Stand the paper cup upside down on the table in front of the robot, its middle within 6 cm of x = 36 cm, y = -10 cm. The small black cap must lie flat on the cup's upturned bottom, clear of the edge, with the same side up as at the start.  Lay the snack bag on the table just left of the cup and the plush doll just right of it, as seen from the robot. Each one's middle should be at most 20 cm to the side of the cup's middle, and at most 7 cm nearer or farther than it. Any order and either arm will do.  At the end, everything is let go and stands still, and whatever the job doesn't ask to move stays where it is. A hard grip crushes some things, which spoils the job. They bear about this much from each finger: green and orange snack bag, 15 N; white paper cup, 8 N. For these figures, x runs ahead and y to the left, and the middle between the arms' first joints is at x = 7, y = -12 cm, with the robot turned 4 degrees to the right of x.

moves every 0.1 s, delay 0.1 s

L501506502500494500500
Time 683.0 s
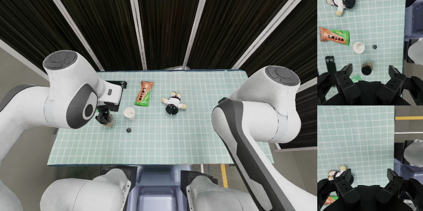C568 R566644292499600496494496400085e558556177 L445640301501600500491500400085e433557183

L502512505500488500500
L503523509500477500500
L504535512499470500500
L506544515498464500500
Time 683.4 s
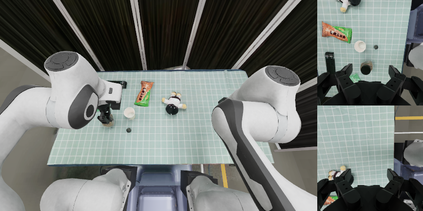C568 R566644292499600496494496400085e558556177 L445641303500600502504502400085e434557184

L507549516498461499500
L508550518498459499500
L508550518498458498500
L508549517498458498500
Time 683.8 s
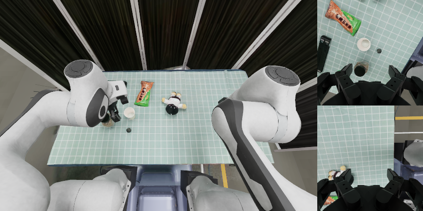C568 R566644292499600496494496400085e558556177 L446653307499600502542502409085e439553192

L507548517498458498500
L507548517498458498500
L508548517498458498500
L508548517498458498500
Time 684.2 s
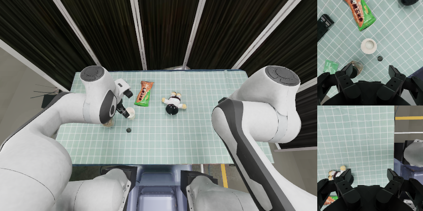C568 R566644292499600496494496400085e558556177 L447666312498600502575502434085e442550204

L509548516499458497500
L509544516499462497500
L508541515499465497500
L508535513498470497500
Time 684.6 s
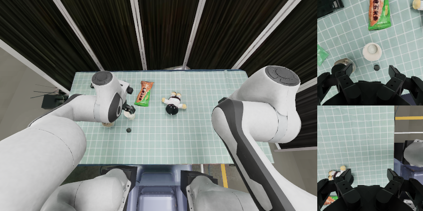C568 R566644292499600496494496400085e558556177 L448678316498600502595502470085e443549217

L507530513498474498500
L505523511498480498500
L504519510499485499500
L502513508499491500500
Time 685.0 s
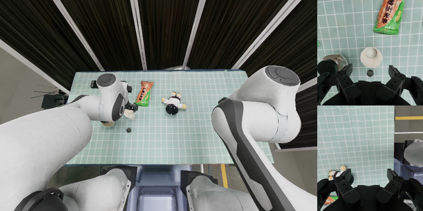C568 R566644292499600496494496400085e558556177 L450685318500600500600500495085e442549227

L501509506500495501500
L501506504
L500505503
L500505503
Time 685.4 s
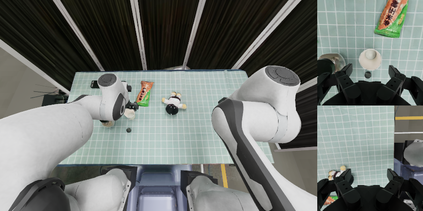C568 R566644292499600496494496400085e558556177 L450687319501600500600499501085e442549230

L499505503
L500505502
L500505502
L501504501
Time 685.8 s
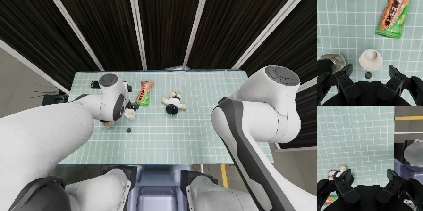C568 R566644292499600496494496400085e558556177 L450687320499600501600500501085e442549231

L500502501
hold
hold
hold
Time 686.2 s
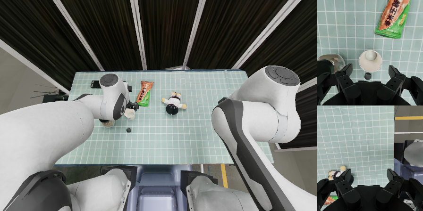C568 R566644292499600496494496400085e558556177 L450688320500600500600500501085e441550232

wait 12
L499509499
L499520499
L499532500
L500544500
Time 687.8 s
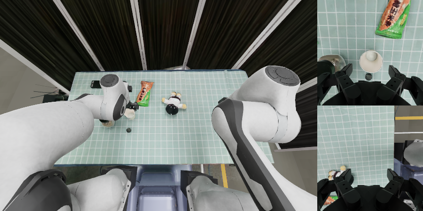C568 R566644292499600496494496400085e558556177 L450689320498600501600502500085e441550234

L502546500498499498500
L504545501498499497500
L503538502498499497500
L502531503498499497500
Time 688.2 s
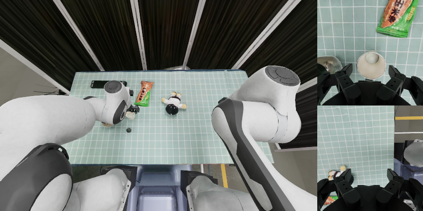C568 R566644292499600496494496400085e558556177 L450699319498600501600502500085e438552242

L501521504
L501514506
L501509506
L501507506
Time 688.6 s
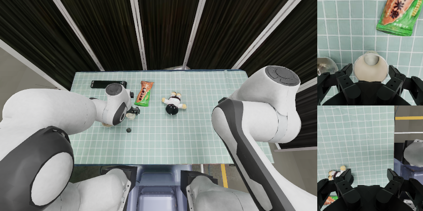C568 R566644292499600496494496400085e558556177 L450704319499600500600501500085e436554248

L501507505
L501507504
L501507504
L502506503
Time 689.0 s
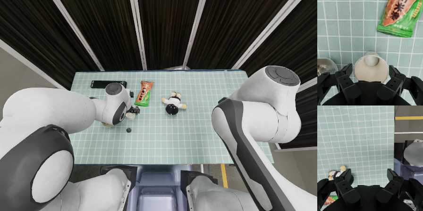C568 R566644292499600496494496400085e558556177 L449705320499600500600501501085e436554249

L502504502
L503502501
L502500500
L501498499
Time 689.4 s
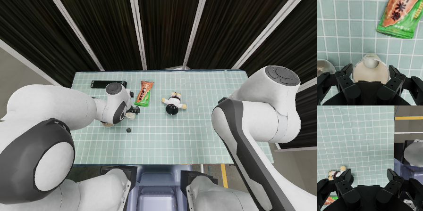C568 R566644292499600496494496400085e558556177 L450706320501600499600499501085e435555251

L500497499
L499497499
L498497499
L498497499
L499497499
L499497499
L499497499
L499497499
L499498499
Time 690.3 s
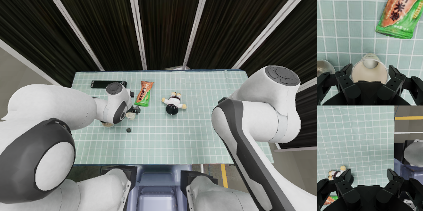C568 R566644292499600496494496400085e558556177 L450706321500600499600500501085e435555251

L499499498
L500500497
L500500497
L500500497
L500500497
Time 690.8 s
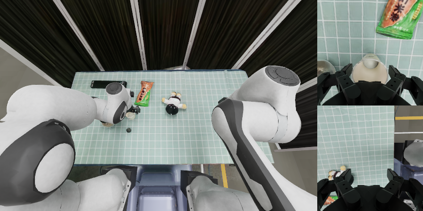C568 R566644292499600496494496400085e558556177 L450706321500600500600500501085e435555251

hold
hold
hold
hold
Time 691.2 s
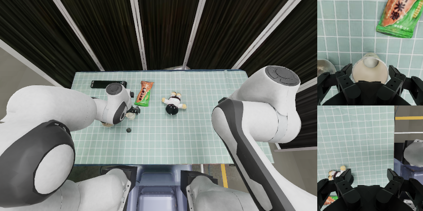C568 R566644292499600496494496400085e558556177 L450706320500600500600500501085e435555251

hold
L500500500500500500478
L500500500500500500478
L500500500500500500478
L500500500500500500493
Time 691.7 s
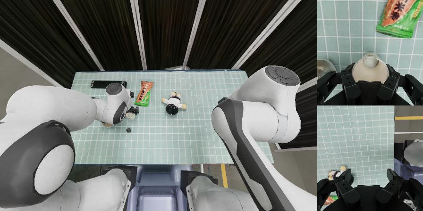C568 R566644292499600496494496400085e558556177 L450706320500600500600500501066e435554250

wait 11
L500491500
L500482500
L500470500
L501460499
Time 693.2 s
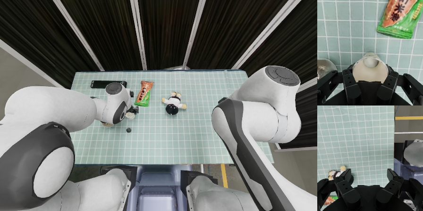C568 R566644292499600496494496400085e558556177 L450704320500600500600500502063e436554248

L501458499
L501459499
L501468498
L502477497
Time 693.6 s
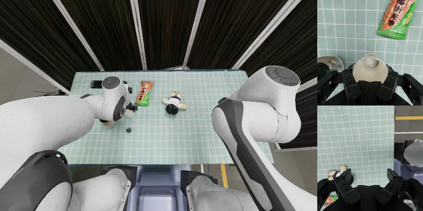C568 R566644292499600496494496400085e558556177 L449693321499600500600501502063e439551238

L503488497
L504495496499502498500
L504500497499501497500
L505502497498501497500
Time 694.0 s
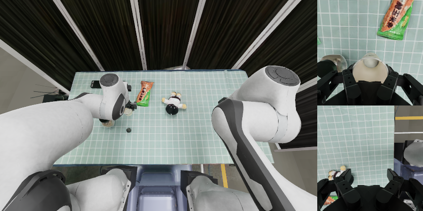C568 R566644292499600496494496400085e558556177 L449688321498600501600502502063e441550232

L504501498499502497500
L504501498499502498500
L504501499
L503501499
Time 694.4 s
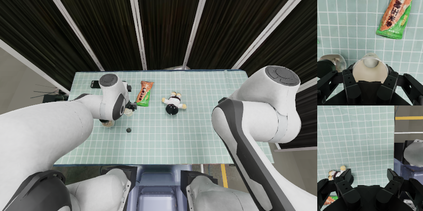C568 R566644292499600496494496400085e558556177 L449688320499600501600501501063e441550232

hold
hold
hold
L498500501
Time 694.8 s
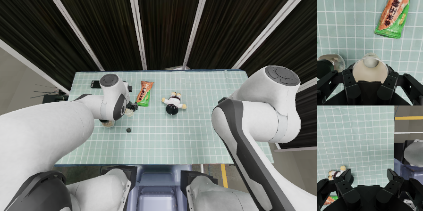C568 R566644292499600496494496400085e558556177 L450688320500600500600500501063e441550232

L498500501
L498500501
hold
hold
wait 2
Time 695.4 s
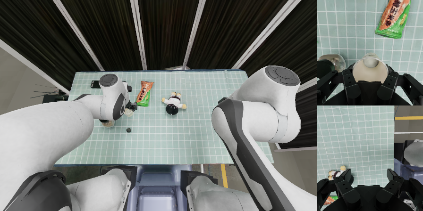C568 R566644292499600496494496400085e558556177 L450688320500600500600500501063e441550232

hold
R492504502500500504500 L504495499500500493500
R484507504501500508500 L508490497500500486500
R469514507501499516500 L514482494500500475500
R458521510502499522500 L516474491500500468500
R445530513502498529500 L522468489501500464500
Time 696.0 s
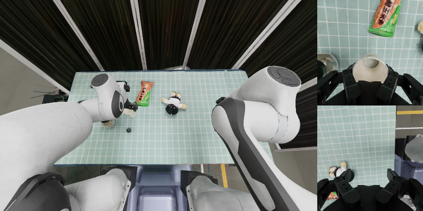C568 R561645293491600497494497400085e560556177 L453687319518598499598482502063e441549230

R436537516501498533500 L526465488501500462500
R430541518501497537500 L531466486501500460500
R428543519501497538500 L533469485501500460500
R431543519501498536500 L534473483501500460500
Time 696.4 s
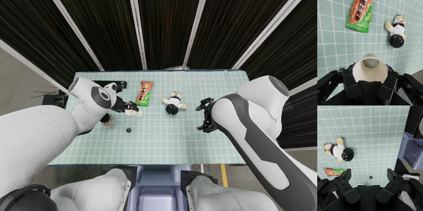C568 R541652296457590500497498400085e566554184 L462677315557582500582443501063e439549225

R436542518501498533500 L535477481500499461500
R444539517501499529500 L533483480499499465500
R449536517501499526500 L532489480498499468500
R457532517501499522500 L527496482497500474500
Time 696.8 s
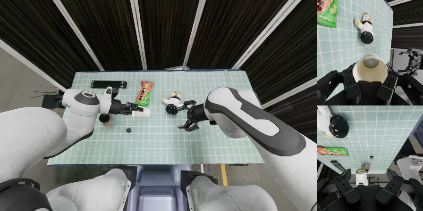C568 R520661299427568500499499400085e570550202 L473667310585552502552415498063e436549226

R461527518501498520500 L524500485496500478500
R467522518501498517500 L517504488496500483500
R472520518501499515500 L513506491496500487500
R479517515501499511500 L507508493497500492500
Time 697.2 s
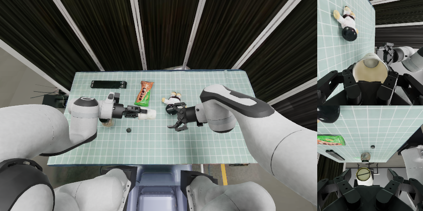C568 R508667302414551500500499400085e565549219 L481663306595531502531405498063e434549231

R483515513501499509500 L503509495497500496500
R490511510501499506500 L501509497497500499500
R494507508501500504500 L500508497497500500500
R498505507 L500508497497500500500
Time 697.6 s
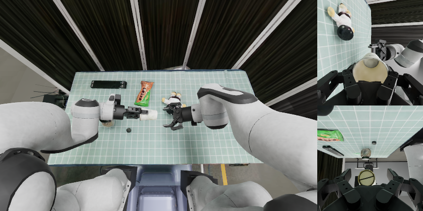C568 R503671304410544499501499400085e561550229 L482663306597526501526403498063e434550235

R499503506 L500508497497500500500
R499503505 L500508497497500500500
R498503505 L500507498
R499504504 L500505498
